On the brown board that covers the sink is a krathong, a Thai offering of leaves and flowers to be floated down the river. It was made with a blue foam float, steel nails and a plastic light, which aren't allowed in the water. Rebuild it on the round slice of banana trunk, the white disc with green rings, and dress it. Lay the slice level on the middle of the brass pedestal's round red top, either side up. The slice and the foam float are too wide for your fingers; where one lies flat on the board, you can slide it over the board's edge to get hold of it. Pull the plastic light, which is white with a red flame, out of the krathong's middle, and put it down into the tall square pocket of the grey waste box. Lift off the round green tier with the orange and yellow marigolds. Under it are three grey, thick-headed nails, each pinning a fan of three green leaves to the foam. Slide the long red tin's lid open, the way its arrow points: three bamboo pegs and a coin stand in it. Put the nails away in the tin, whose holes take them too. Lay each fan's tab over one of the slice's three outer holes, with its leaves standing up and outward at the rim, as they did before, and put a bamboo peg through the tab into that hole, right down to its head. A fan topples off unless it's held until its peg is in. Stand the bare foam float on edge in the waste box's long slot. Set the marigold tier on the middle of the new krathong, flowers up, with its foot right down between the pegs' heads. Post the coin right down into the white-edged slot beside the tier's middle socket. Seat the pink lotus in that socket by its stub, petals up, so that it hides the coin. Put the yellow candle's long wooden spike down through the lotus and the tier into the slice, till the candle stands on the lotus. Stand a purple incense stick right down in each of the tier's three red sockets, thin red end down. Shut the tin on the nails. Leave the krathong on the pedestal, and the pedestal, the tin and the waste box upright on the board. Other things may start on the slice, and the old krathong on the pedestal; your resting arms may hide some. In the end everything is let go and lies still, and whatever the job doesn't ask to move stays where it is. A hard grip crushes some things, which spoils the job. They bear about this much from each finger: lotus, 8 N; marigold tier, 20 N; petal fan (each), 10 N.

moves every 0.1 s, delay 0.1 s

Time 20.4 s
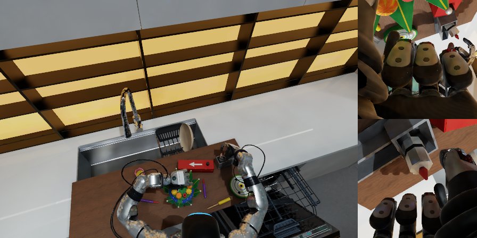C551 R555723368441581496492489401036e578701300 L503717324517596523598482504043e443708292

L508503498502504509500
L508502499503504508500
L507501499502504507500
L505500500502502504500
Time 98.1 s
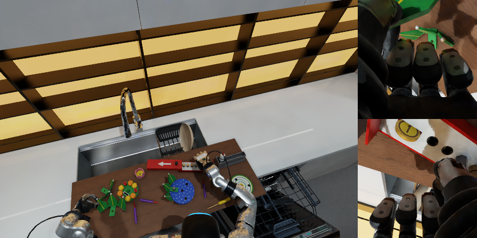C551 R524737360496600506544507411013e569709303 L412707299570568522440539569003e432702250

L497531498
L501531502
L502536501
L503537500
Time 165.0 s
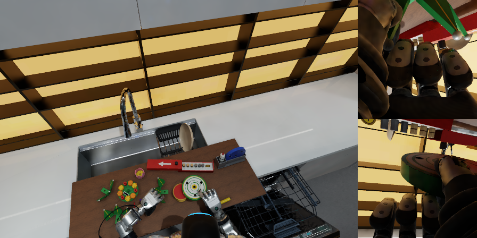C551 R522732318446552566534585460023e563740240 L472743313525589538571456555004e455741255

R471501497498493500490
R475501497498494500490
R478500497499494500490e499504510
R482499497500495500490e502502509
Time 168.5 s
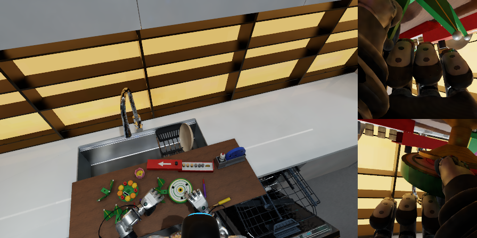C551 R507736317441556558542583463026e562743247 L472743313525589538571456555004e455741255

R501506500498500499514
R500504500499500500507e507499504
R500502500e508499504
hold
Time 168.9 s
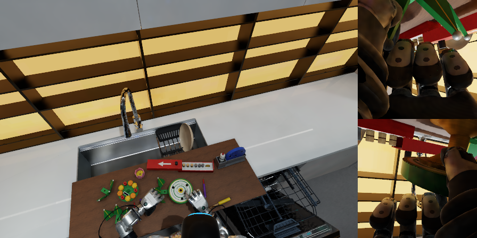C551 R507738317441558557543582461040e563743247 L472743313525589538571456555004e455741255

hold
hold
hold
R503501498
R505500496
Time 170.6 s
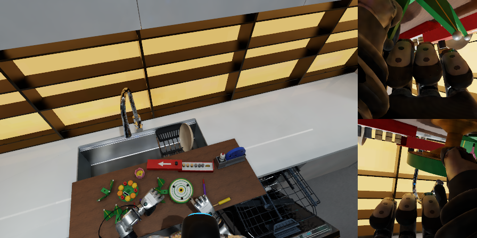C551 R514736310441558556543581461040e571738241 L472743313525589538571456555004e455741255

R502497500
R502498500
R502498500
R502499501
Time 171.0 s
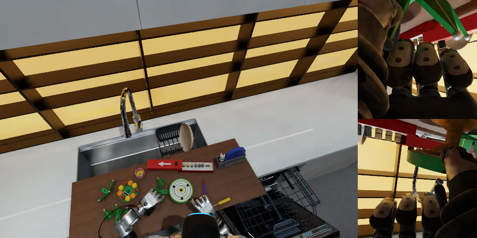C551 R514735309440557556542582461040e572737241 L472743313525589538571456555004e455741255

hold
hold
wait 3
R500495500 L500497500
R500491500 L499493500
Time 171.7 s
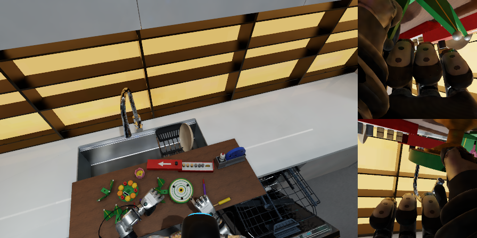C551 R515735310441557556542582461040e572737241 L472743313525589538571456556004e454741255

R503484504497500500500 L498485499
R506480509495500500500 L498477498
R513482520491500500500 L501468499502502497500
R518487528487500500500 L502464500502502497500
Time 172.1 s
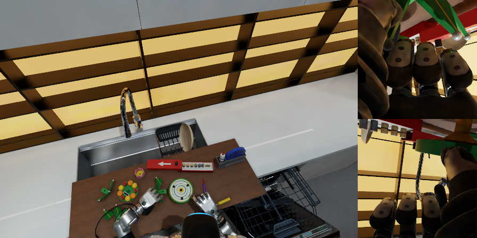C551 R516730312441560554542580457040e574737244 L470739313523590537571459557004e451738254

R515494523489500500500 L503472500502501497500
R517497525487501501500 L503475499502501497500
R520500530485502501500 L502474499502501497500
R520500531486502501500 L501474500
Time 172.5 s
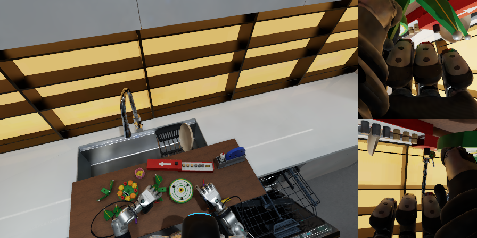C551 R522727321441568544543573446040e578737254 L470730313524590536571458557004e446734254

R517501533483503501496 L501478500502500498500
R514501537481503500500 L500481500
R508500540478503500494 L502486501502502498500
R504502539477503500495 L504491502503505498500
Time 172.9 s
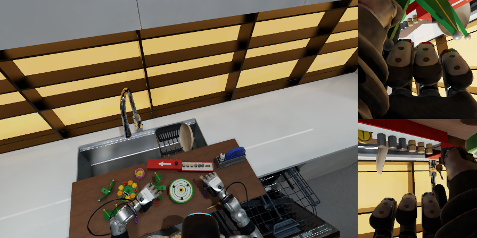C551 R526727332441575530542560432039e580735268 L470724313524590536571458556004e442731255

R500502537477503501494 L508494505503510497500
R497504536476503501500 L511496506503515497500
R491506535476503500500 L514497507503518497500
R487508534477503500500 L515498507503520497500
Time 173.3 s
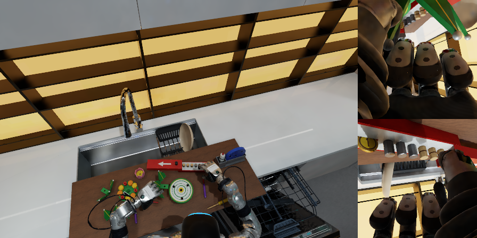C551 R524727345441580510540540417032e576730284 L473723315529589535577457546004e441729260

R479512529478503500500 L514498506502518497500
R476514525480503500500 L512498505502516497500
R479511519485503500500 L509497503502512496500
R483509517488503499500 L507496502502508497500
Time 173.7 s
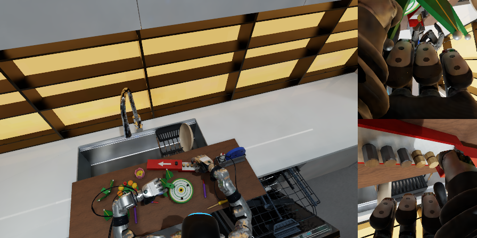C551 R516732353440580490539517409032e568726296 L477724317537588530585455529004e440727268

R485505514491502500500 L504496501501505497500
R486503513493502500500 L503494501502504498500
R488501511494502500500 L503493501502504498500
R490498510496501500500 L503493501503503497500
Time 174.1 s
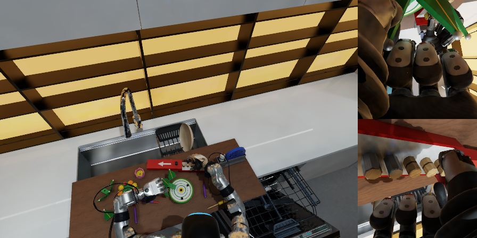C551 R510737357441578480537505407032e561723300 L478724317539588527586455524004e440726271

R493496509 L502493501503502497500
R493496508499501500500 L501493501503501497500
R492494508499500500500 L501492501502501498500
R491494508499500501500 L501493501502501498500
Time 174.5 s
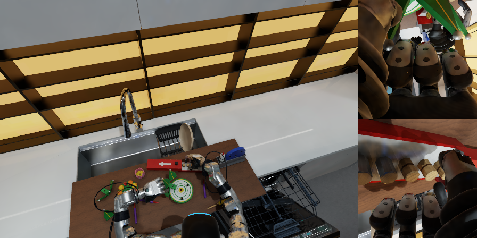C551 R508739358441577476536499407032e558721302 L479724317539588526586455523004e440726272

R492494508499500501500 L501492501502501498500
R493494506 L501494501502501498500
R495492506 L500496500
R496491504
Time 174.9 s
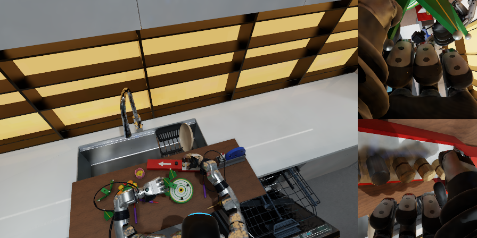C551 R506740360441576474536496407031e555720303 L479723318541587527586453522004e440725272

R497489504
R497489504
R497489504
R497489504
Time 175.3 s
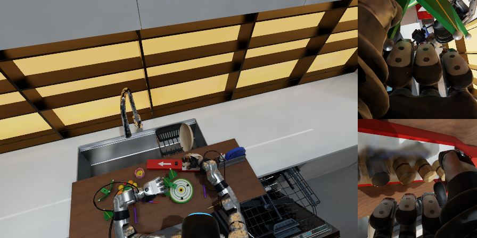C551 R506740360441576474536496407031e555720303 L479723318541587527586453521004e440725272

R498492503
R499495502
R499497501
R500498501
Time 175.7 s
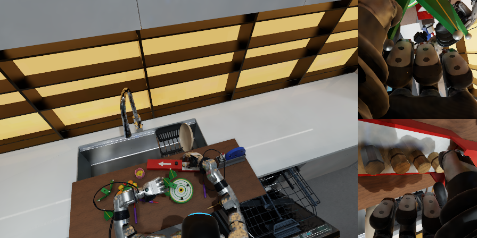C551 R505738360441576475536498407031e555719304 L479723318541587527586453521004e440725272

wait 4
R500503500 L500501501
R500506499 L500503502500501499500
R500511499499500500500 L499506503499502498500
R500517499 L499510503498502497500
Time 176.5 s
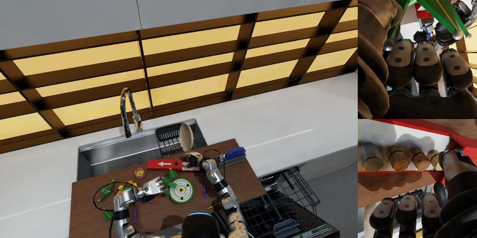C551 R505738361440576476536499407031e555719304 L479723318542586528585452520004e440725273

R500517499 L500511502498502498500
R500515498 L501511501
R499510498 L501509501
R497508498 L501508500
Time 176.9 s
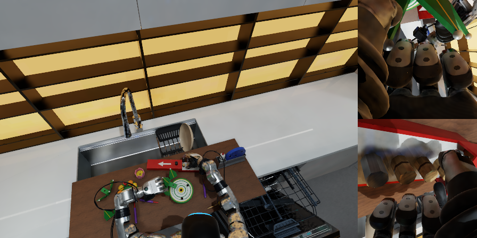C551 R505741361439576475536499407031e554720303 L478725319545585526584450519004e441726274

R495507498 L500505500
R493506498 L501504500
R494505498 L500503500
R496505499 L501503500
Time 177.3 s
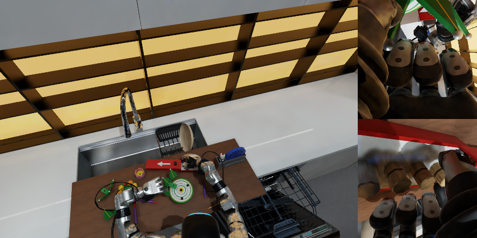C551 R503743360439575475536498407031e553720303 L479726319545585526584450519004e442727274

R498504500 L500502500
R499503500 L500502500
R499502499500500498471
R499502499500500498471
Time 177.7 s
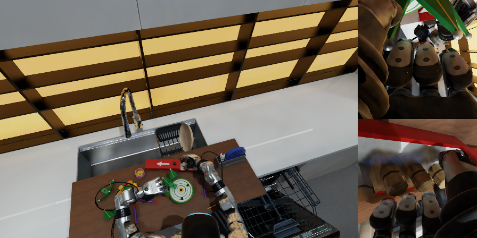C551 R502743361439575475536498407023e552720303 L479726319545586526584450519004e442727274

R500502499501500498489
R500502499501499498489
R499502499500499499489
R500500499
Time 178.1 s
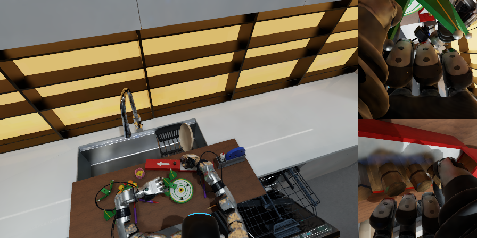C551 R502743360440576475536498407014e552720303 L479727319545586525585450519004e442727274

R501497500
R501492500
R500488500
R500488500
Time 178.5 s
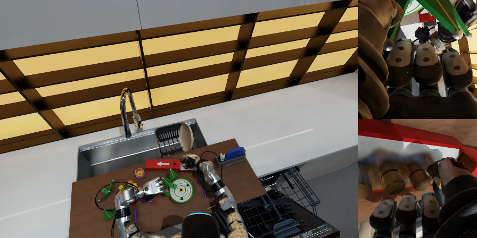C551 R502742360441576474536497407014e552720304 L479727319545586525585450519004e442727274

R500489500
R500489500
R500488500
R500489501
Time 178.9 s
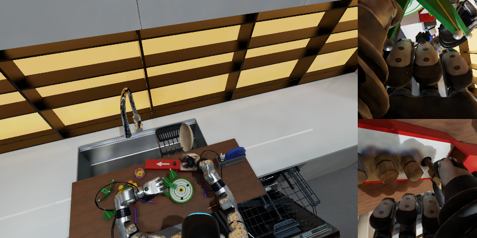C551 R502740360441576474537497407014e552719304 L479727319545586525585450519004e442727274

R502490502
R502490502
R502492502
R501495501
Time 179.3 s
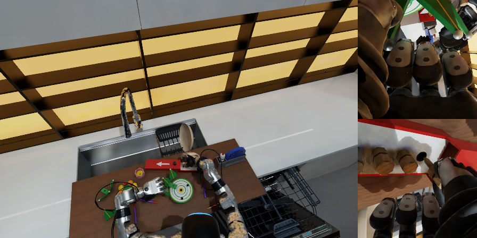C551 R502737360441576474537497407014e552718304 L479727319545586525585450519004e442727274

R501496501
R501496501
R502498502
R502498502
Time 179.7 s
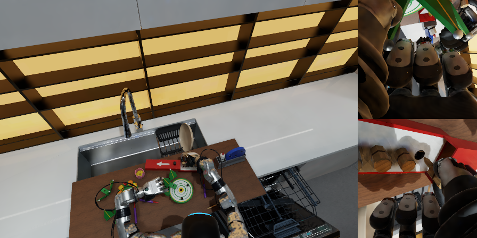C551 R501737360441576474537497407014e552718305 L479727319545586525585450519004e442727274

R501498501
hold
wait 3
R499493498 L501500499
R498487495501499500490 L502500499
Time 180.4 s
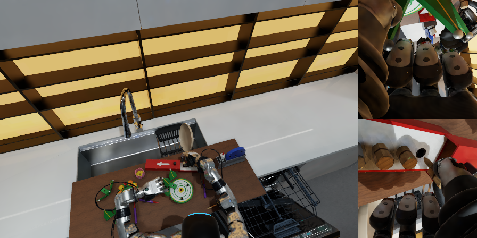C551 R502736360440576474536497407014e552717305 L479727319545586525585450519004e442727274

R496475491500497500490 L503500499
R495466488500496500490 L503499499
R496471489500497501490 L502499499
R495473487499497501490
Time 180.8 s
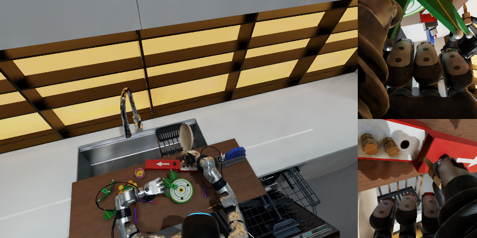C551 R501727358441576473539498408014e553715306 L479727318544586525585451519004e442727274

R494469485499496501490
R494467485499496501490
R493472479499494501490
R491476473499492502490
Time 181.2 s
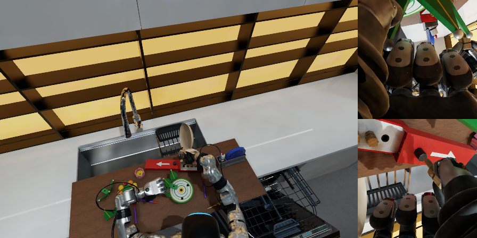C551 R498716353442576471544499410014e552711307 L479727318544586525585451519004e442727274

R492482477499493502490
R490489473499492502490
R488496468499490501490
R487499466499490501490
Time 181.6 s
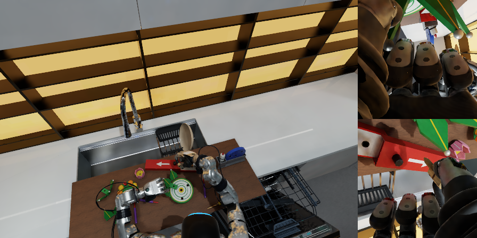C551 R495709344443575465552500415014e552710307 L479727318544586525585451519004e442727274

R486510466499490501490
R487517469499491501490
R490516476499493500490
R494517486500496500490
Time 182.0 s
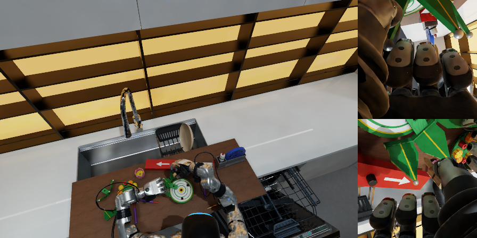C551 R490712332446573458562501422014e551714306 L479727318545586525585450519004e442727274

R497520493
R497522495499498500490
R497518495
R498515496
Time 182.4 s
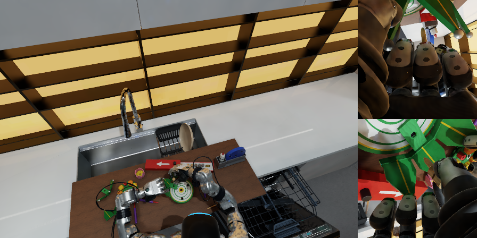C551 R489717329447573456564501424014e552719304 L479727318545586525585450519004e442727274

R498510497
R498509498
R498510499
R499512499
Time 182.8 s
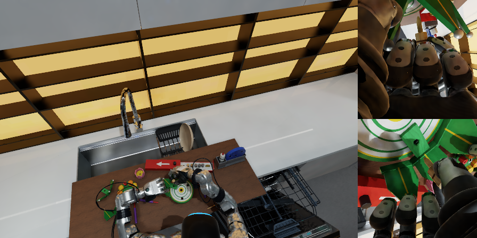C551 R489720328448573456565501424014e552721303 L479727318545586525585450519004e442727274

R499512499
R499511498
R499507498
R499504499
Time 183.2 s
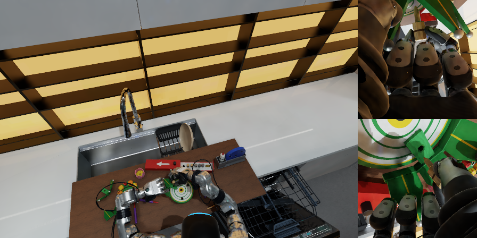C551 R489723328448573456565501424014e553723302 L479727318545586525585450519004e442727274

R499503499
R499504499
R499504500
R499503500
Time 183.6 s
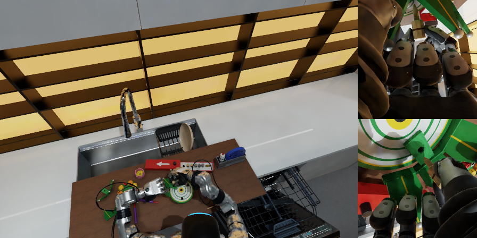C551 R489724328448573456565501424014e553723301 L479727318545586525585450519004e442727274

hold
hold
hold
hold
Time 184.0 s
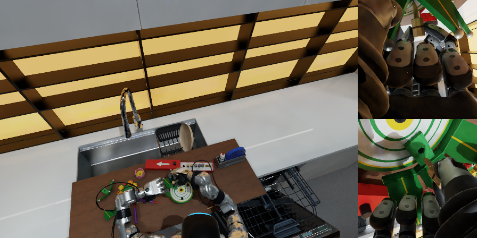C551 R488724328448573456565500424014e553723301 L479727318545586525585450519004e442727274

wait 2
R501501499501504499490
R501502498502509499490
R502502497502513499490
R502502497502514499490
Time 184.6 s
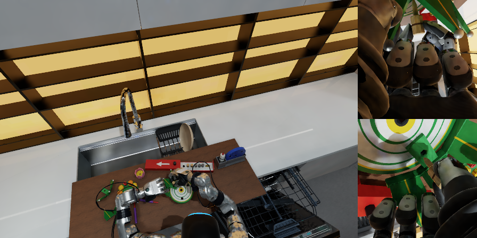C551 R489725328446574460560500420014e552724301 L479727318545586525585450519004e442727274

R501501498501509499490
R500500499500504500490
R500500500
R500500500
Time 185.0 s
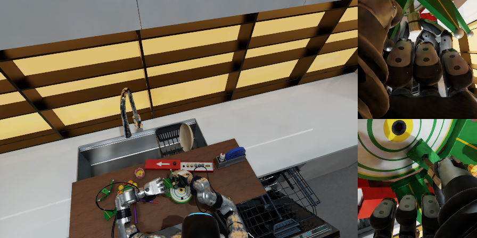C551 R489726327443575466552500414014e552725300 L479727318545586525585450519004e442727274

R500502500
R500503500
R500505499
R500506499
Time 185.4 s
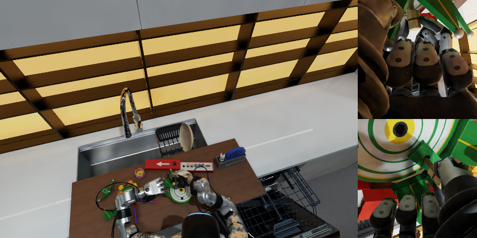C551 R489727327443575466552500414014e552725300 L479727318544586525585450519004e442727274

R500507500
R501508500
R501507500
R501507500
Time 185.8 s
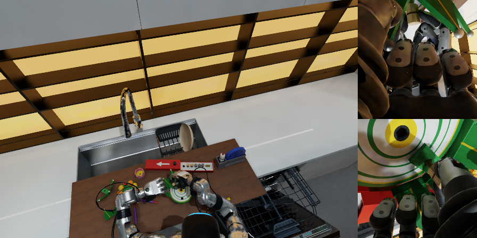C551 R489728327442575466552502415014e552727299 L479727318544586525585451519004e442727274

R501508500
R501508500
R501507500
R501504500
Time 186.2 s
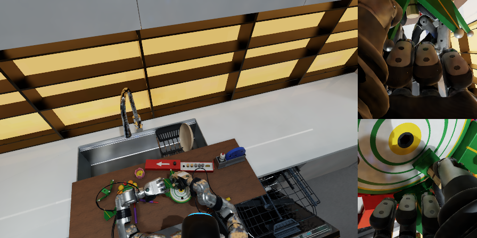C551 R489730327443575467552502415014e552728298 L480727318545586525585450519004e442727274

R501503500
R501502500
R501502500
R501502500
R501502500
R501502500
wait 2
L500500500500500500525
L500499500500500500525
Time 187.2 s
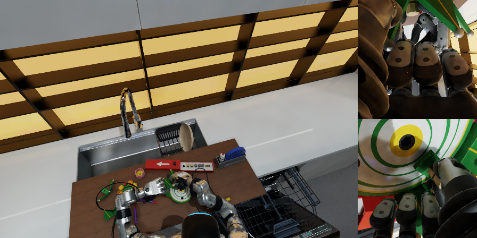C551 R489731327443575466552501415014e552728298 L479727318545586525585450519007e442727274

L500500500500500500512
hold
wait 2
L498498500
L497496500
